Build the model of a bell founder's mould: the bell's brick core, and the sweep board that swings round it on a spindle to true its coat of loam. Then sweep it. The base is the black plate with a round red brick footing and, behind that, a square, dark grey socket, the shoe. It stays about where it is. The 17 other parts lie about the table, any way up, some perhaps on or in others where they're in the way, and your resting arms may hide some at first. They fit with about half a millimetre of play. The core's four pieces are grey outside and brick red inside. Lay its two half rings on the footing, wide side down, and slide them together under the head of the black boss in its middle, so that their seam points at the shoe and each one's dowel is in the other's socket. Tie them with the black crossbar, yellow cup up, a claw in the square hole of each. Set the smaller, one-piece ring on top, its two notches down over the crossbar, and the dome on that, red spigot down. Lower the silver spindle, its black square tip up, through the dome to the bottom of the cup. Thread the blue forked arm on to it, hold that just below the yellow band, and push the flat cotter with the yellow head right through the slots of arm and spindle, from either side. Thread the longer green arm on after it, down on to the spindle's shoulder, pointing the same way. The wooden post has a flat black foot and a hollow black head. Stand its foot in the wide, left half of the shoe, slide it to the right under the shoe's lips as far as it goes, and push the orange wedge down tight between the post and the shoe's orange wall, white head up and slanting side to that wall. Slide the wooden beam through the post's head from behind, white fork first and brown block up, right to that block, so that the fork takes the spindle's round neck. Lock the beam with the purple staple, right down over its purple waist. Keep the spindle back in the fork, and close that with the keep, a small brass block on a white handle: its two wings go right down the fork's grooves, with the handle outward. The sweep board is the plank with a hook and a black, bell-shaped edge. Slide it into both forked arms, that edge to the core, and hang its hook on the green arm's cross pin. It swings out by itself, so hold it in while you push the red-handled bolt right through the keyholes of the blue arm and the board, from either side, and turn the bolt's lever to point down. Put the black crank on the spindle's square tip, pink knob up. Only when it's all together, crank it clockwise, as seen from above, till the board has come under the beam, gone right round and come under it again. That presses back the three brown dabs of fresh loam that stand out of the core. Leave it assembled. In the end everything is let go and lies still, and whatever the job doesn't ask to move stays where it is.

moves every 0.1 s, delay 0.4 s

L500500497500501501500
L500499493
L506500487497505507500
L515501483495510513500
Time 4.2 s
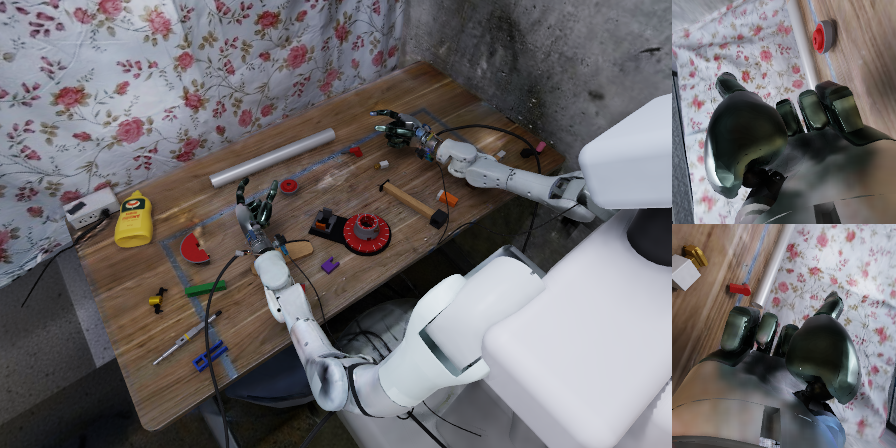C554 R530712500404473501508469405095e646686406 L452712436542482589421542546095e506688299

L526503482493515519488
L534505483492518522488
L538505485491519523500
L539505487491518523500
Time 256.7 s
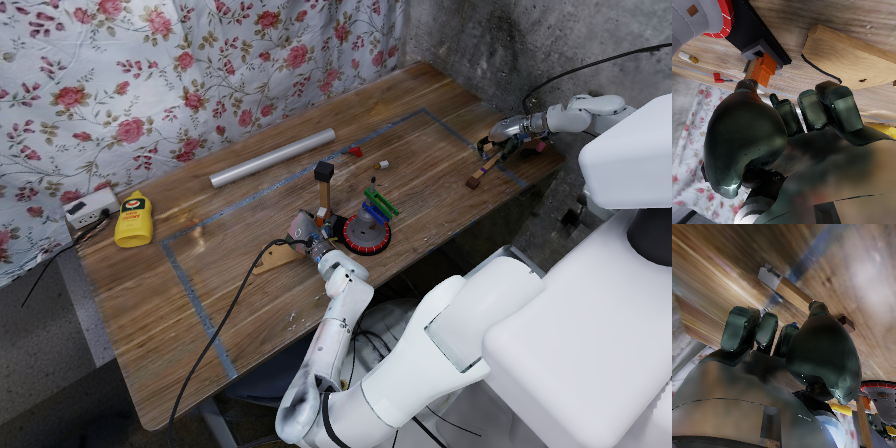C554 R625741489481597483570502429037e694650402 L488730420525570567406499535028e493674281

R499510499
R499505500
hold
R500501499500500500464
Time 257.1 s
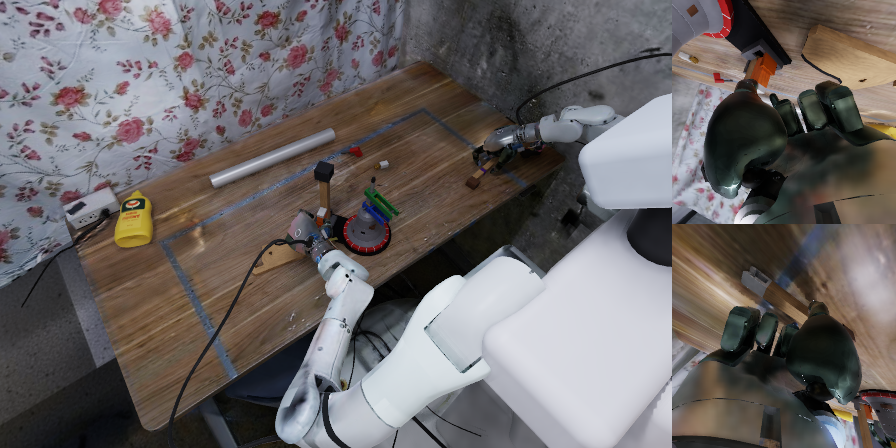C554 R624747487481597482570501428037e693652402 L488730420525570567406499535028e493674281

R501501499500500500464
R500501500500500500488e500505497
R500501500500500500488e499505497
R501501499500500500488
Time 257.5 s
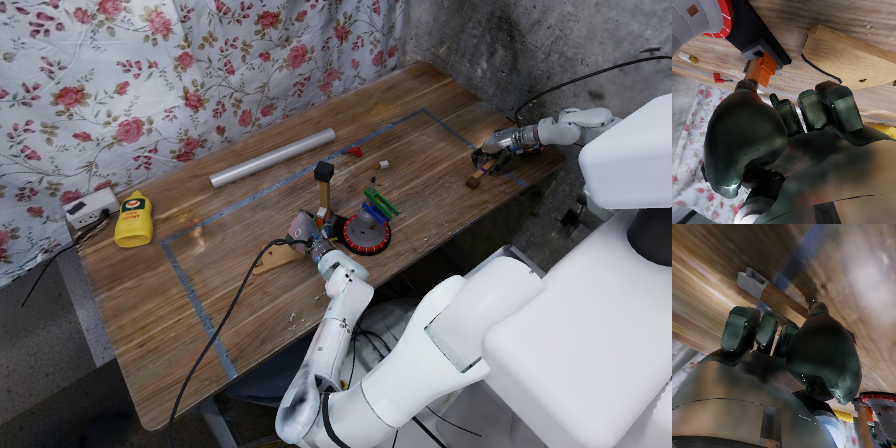C554 R623748487481597482570501428016e693653402 L488730420525570567406499535028e493674281

R501497499
R501493499
R500482500
R498472502
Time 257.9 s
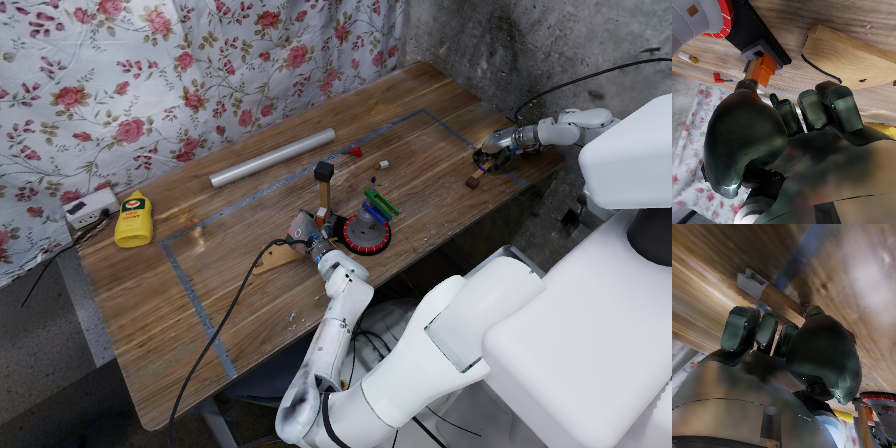C554 R623748487481597483570501428016e693653402 L488730420525570567406499535028e493674281

R497468504
R497469504
R498480503
R498490503
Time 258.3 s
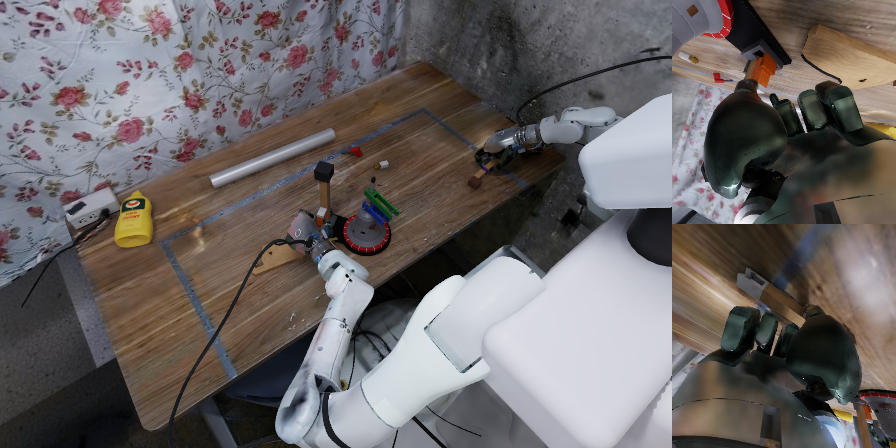C554 R624743486481596482569500428016e694652401 L488730420525570567406499535028e493674281

R499497501
R499498501
R499498501
R499498501
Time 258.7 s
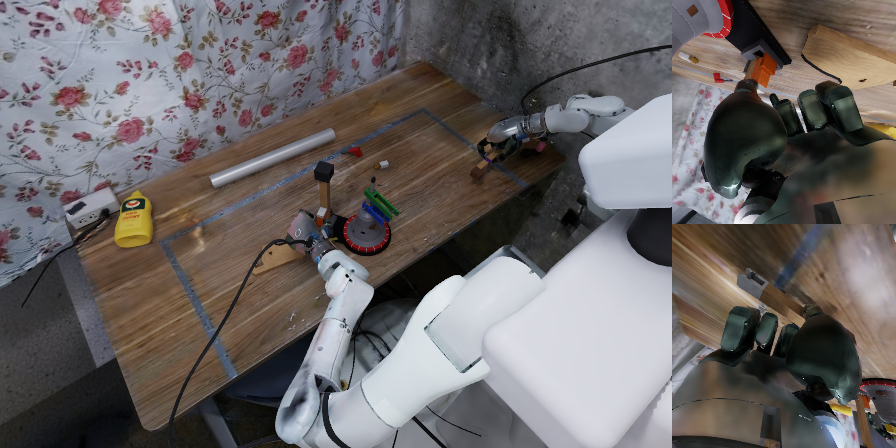C554 R624736487481597482570500428016e696649400 L488730420525570567406499535028e493674281

R499498501
R499498501
hold
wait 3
R497494499 L499498498
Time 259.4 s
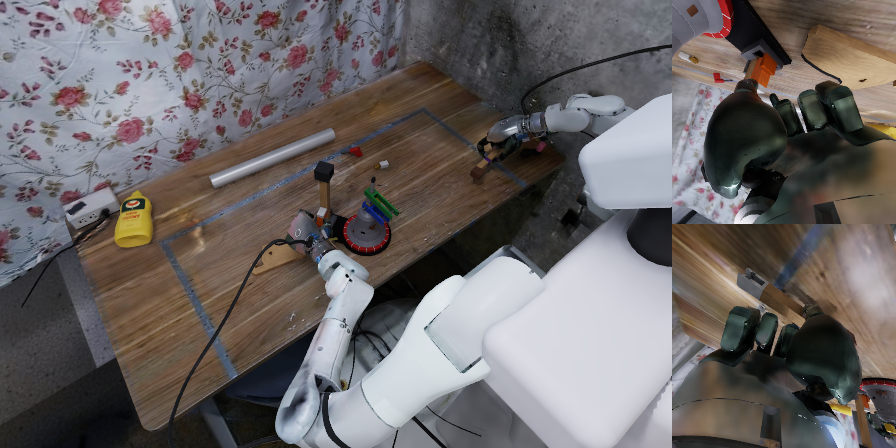C554 R624736487481597483570501428016e696649400 L488730420525570567406499535028e493674280

R494489498499500501490 L498496497
R477478494495500506490 L497491497501501499500
R464472490492500508490 L497488496
R451467487490500510490 L495478496504502498506
R446468484489500511490 L495471497506504496506
R444471483489500512490 L492464499508505495500
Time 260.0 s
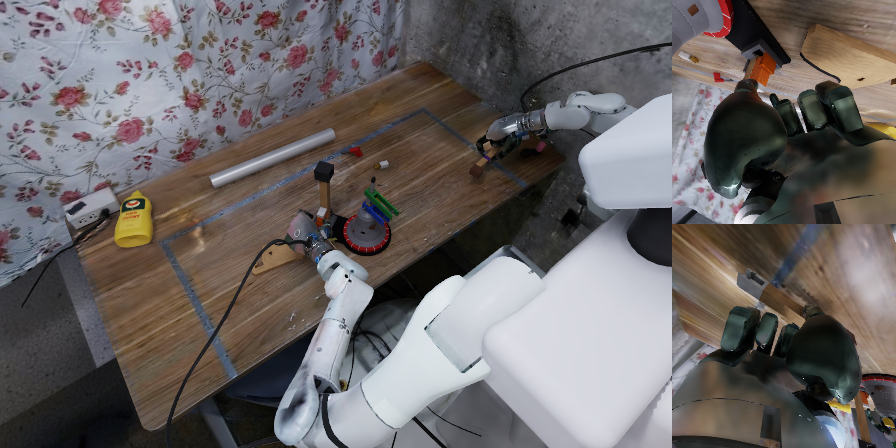C554 R618730485476594478569501428016e695649401 L487728419526569567407500536028e492671278

R443472483488500512490e487510513 L491461501509506494500
R443474482488500511490e484514514 L491459503510507493500
R441474482488500512490 L491460504511507493500
R440475481487500512490 L491462506511507493500
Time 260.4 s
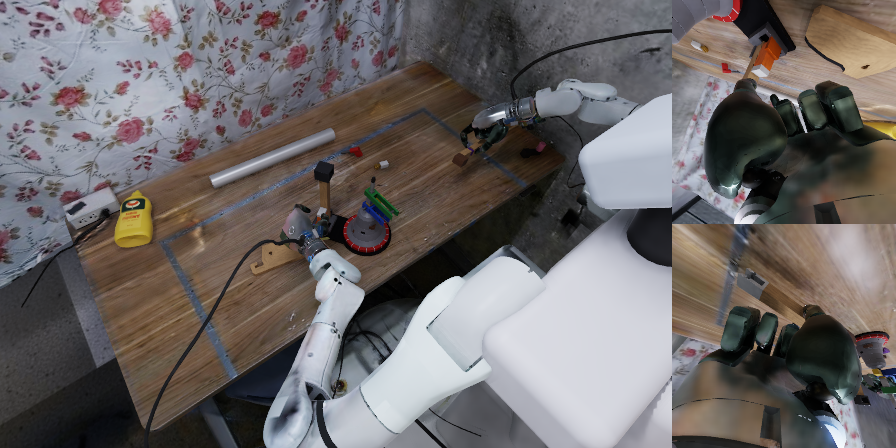C554 R599718480462586466569501427016e692649405 L486718418533563571408502540033e489666275

R441476480487500512490 L492463507511507493500
R441476480487500512490 L493462509511507493500e503504499
R441477480487500513490 L495462511511507492500e505511502
R440477480487500513490 L498463514512506491500
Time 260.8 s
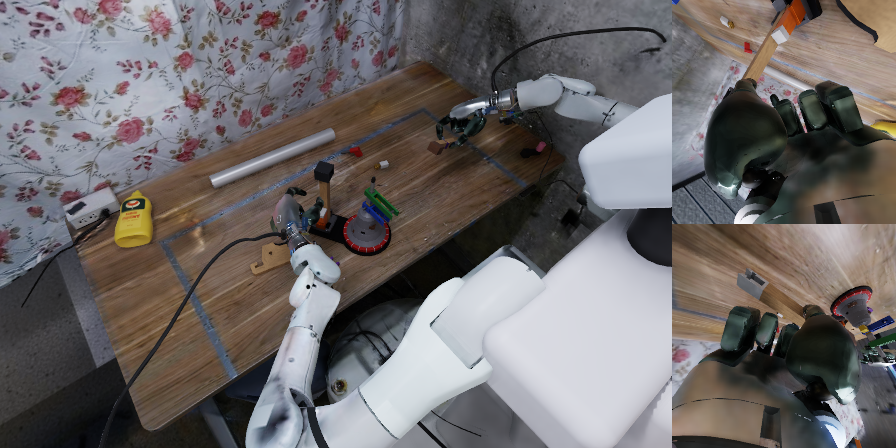C554 R575706473448571452568500427016e686654410 L484702420547547575414506550033e486659271

R440477480487500512490 L500464516512507492500
R439475480488500512490 L505463520513507492500
R439475481488500513490 L506463521513507492500
R440476480487500513490 L511467523512507491500
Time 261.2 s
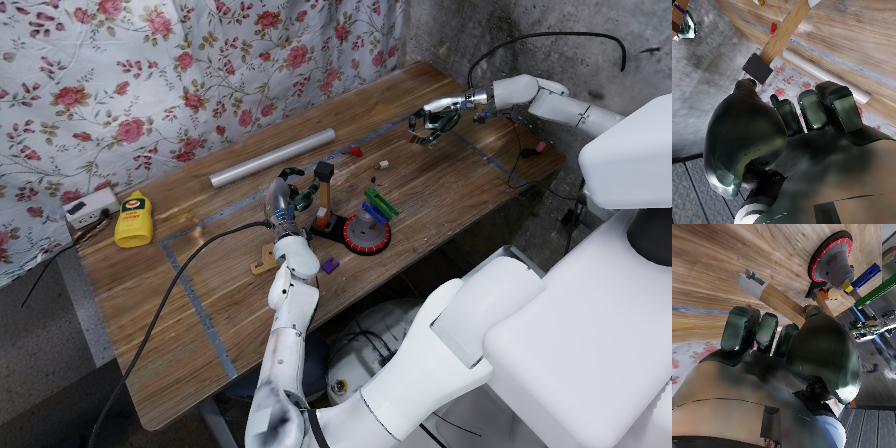C554 R552696466437550441568499426016e676662415 L484687424559529575420507560033e487661273

R441478481486500512490 L512469524511507492500
R447481484488500511490 L513476521509505494500
R453484486490500509490 L511483517506503497500
R465489490492501507490 L509491511503502498500
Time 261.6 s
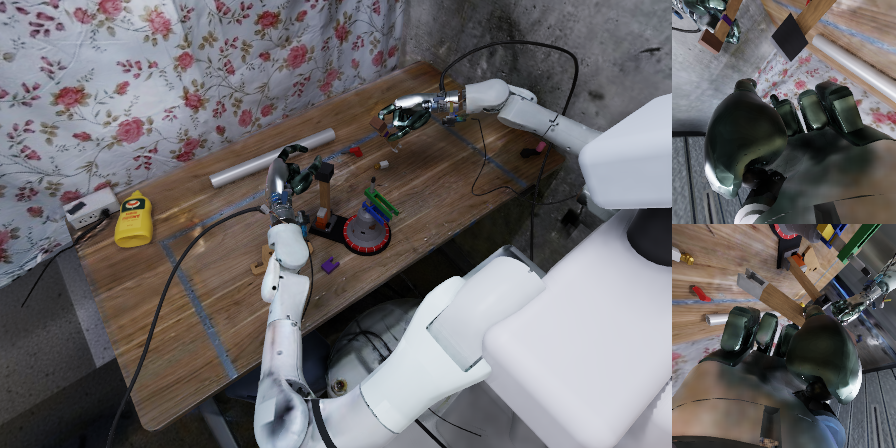C554 R528685458429527435568499426016e662672417 L487674432569510572427505568033e488667279

R473492492493501505490 L507495508
R483497496495500503490 L505498505
R489499498497500502490 L504499504
R495501500 L502499502
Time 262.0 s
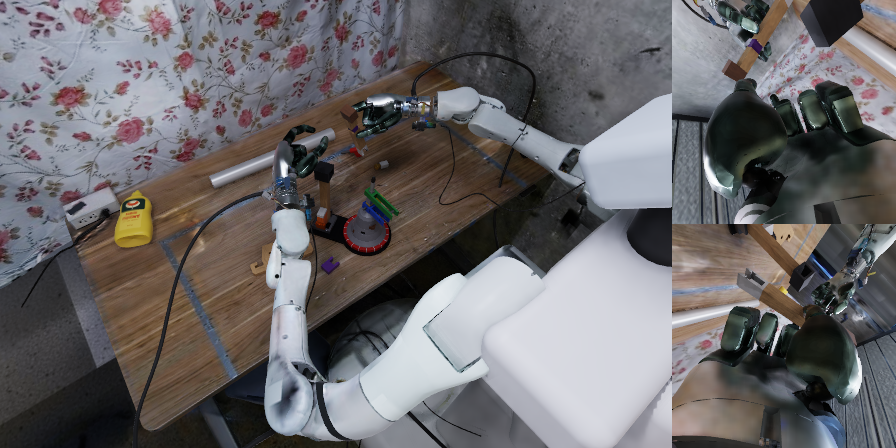C554 R509677452427507432568498427016e649678417 L491668438572499569431503572033e490672286

R498501499 L502498502
L501498501
L501498501
hold
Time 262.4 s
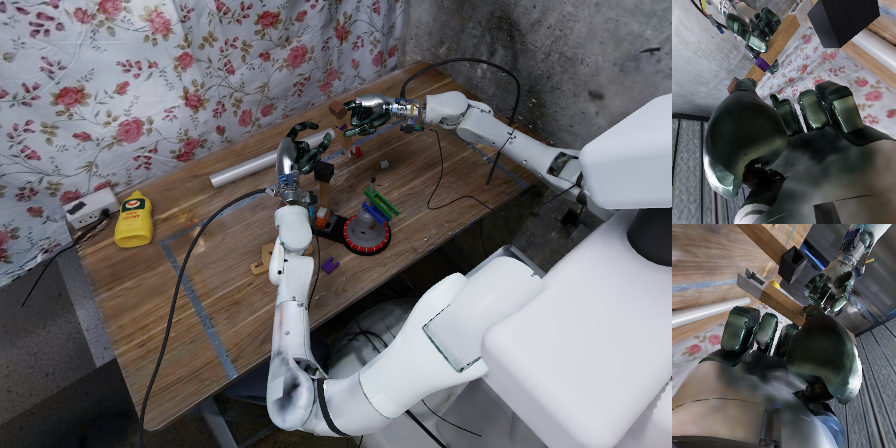C554 R504675450427501432568497427016e644680416 L492667439573499569431504573033e490673288

hold
hold
hold
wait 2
L507499505
